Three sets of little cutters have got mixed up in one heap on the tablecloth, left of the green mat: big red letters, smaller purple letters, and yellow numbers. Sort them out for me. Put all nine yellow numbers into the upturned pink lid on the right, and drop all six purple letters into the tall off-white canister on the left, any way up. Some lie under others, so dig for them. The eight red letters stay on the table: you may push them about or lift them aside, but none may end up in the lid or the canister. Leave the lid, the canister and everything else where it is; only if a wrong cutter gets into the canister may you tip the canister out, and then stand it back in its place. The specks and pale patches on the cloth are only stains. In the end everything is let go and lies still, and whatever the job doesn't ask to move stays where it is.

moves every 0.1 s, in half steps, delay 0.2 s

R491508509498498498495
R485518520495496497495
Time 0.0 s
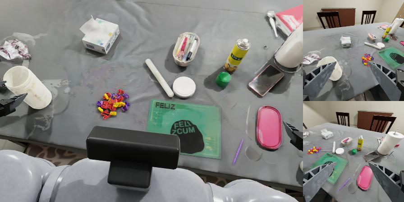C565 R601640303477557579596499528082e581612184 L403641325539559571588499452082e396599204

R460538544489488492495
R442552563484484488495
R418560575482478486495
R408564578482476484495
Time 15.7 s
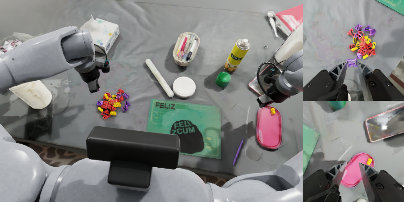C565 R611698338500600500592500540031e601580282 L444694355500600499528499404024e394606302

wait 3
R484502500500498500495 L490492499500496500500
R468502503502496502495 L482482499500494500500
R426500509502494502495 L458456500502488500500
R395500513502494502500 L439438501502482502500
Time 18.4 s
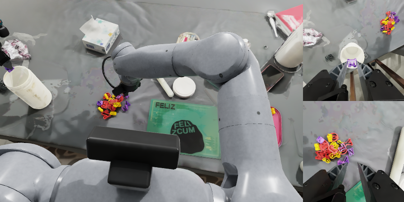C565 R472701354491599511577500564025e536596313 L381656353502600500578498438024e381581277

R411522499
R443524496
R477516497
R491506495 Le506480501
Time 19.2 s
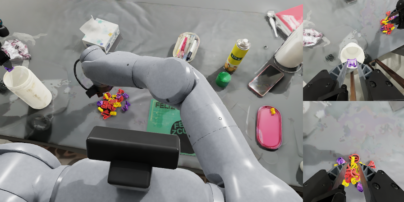C565 R452706354489599511575500567025e517606308 L380655353500600499578499437024e382577278

hold
hold
hold
hold
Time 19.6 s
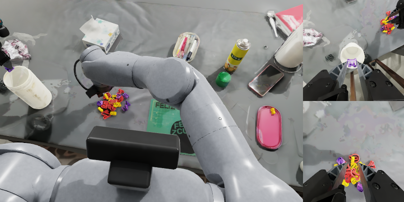C565 R452706354489599511574500567025e517606308 L380655353501600499578499438024e382577278

hold
R496506503 L500506500
R495510505502500502500 L500512500
R497512505 L502518498
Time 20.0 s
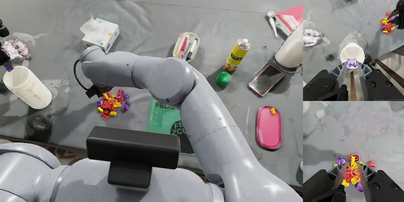C565 R452706354489599511574500567025e517607308 L380656353500600500578499438024e382577278

R498514502 L503522495
R500514502 L503524495
R500514500 L504524497e505492503
R500512502 L504522497e505490505
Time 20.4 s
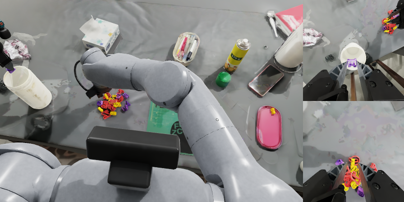C565 R451709355489599512574500567025e516609307 L380659353500600500578500438024e382577278

R500512500 L499520494
R500508500500500500495e506516499 L503520495
R500502500500500500495e508514501 L503520495
R502502500498502502495 L504512497500500500514
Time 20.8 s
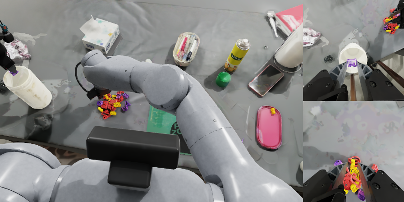C565 R451711355489599513574499568023e515611307 L380663353500600500578500438024e382577279

R505500503500502500495 L504506497500500500508
R502500502500500500495 L504500497e507484505
R500500502500500500495 Le509480505
R502500502500500500495
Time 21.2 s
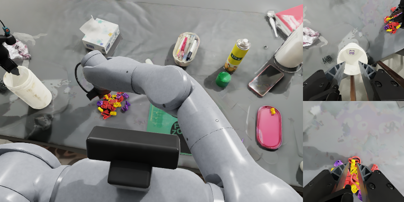C565 R451711355488599512574500567016e516612307 L381664353501600500578499438032e382577279

R502500502500500500495
R502500502500500500495
R500500502500500500495
R500500502500500500495
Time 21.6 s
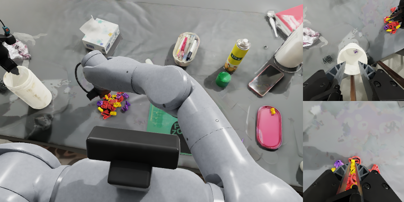C565 R451711355489599512574500567009e516612307 L380664353500600500578500438032e383576279

R500500500500500500495
R500500498500500500495
R500500498500500500508
hold
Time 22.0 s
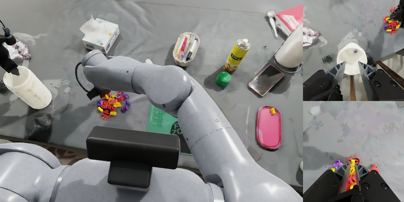C565 R451711355489599512574500567008e516612307 L380664353500600500578500438032e383575280

hold
R500482500
R500466500
R505444503
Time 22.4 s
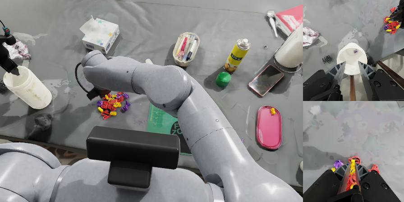C565 R451710354489599512574501567009e517610307 L380664353500600500578500438032e383575280

R512432502
R548450499497480494500
R582476492492462487500
R610492490491456483500
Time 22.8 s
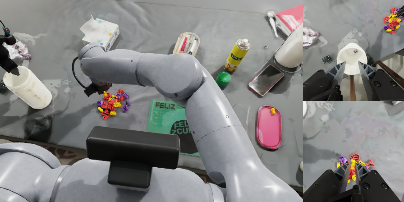C565 R454699353489599510569501572009e523603310 L380664353500600500578500438032e383575280

R617496487490450483500
R592498491492464487500
R558496498497482490500e504454497
R524498497497490496500e489466495
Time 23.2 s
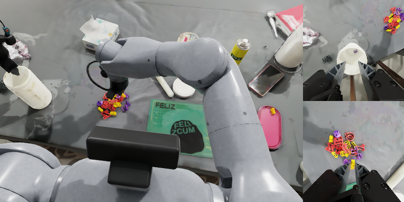C565 R475699350498600501543500590009e532595313 L380664353500600500578500438032e383575280

R511496505501496496500
hold
hold
hold
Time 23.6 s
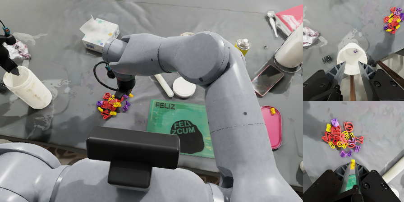C565 R478698350500600499540501592009e533591313 L380664353500600500578500438032e383575280

R516500500502502500500 L514500502500498500505
R532500497502506500500 L531498502500496500505
R572500496500514500500 L569494500500494500500
R604500493500520502500e566454498 L599492502500490500500
R632500493498524500500e578444493 L622506503500490498500e537446535
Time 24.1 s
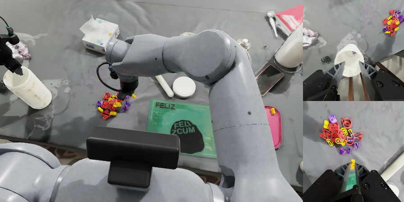C565 R485699349500600500543500590009e538588313 L387663353499600500581501441036e385573281

R647496497499524496500 L623516498498490502500
R645498495500526500500 L622542492497488505500
R644498489500528500500 L626562494496486503500e554484569
R644498489500528500500 L624576490494488501500e566490579
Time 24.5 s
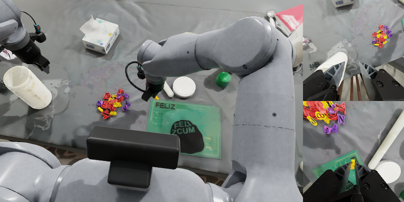C565 R512699347499600500558500582009e555580311 L412666355501600502586500449036e392567288

R642500490500528500500 L614578494496490503500
R644500489500528500500 L610578492496490503500
R642500488500528502500 L610578492496490503500
R642500488500528502500 L610578494498490502500e594526575
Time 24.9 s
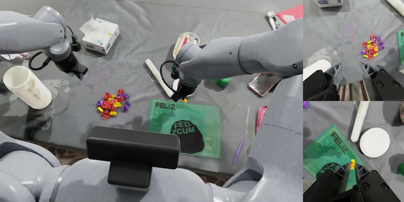C565 R541699345500600500572500569009e573577304 L437681355501600501592499460036e406566303

R642500488500528500500 L611578498498488502500e593540567
R640500490500528500500 L593582499498492502500
R640500492502528500500 L578588497
R642502492502528500500 L546568495
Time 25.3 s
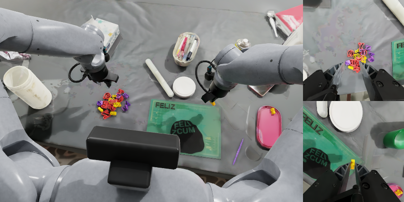C565 R569700342500600499584501555009e587576295 L459697355501600501595500468036e421573316

R642502490500528502500 L526546496
R642512490500528500500 L510520501
R644520489502528498500 L504506499
R629532485500526500500e530550482
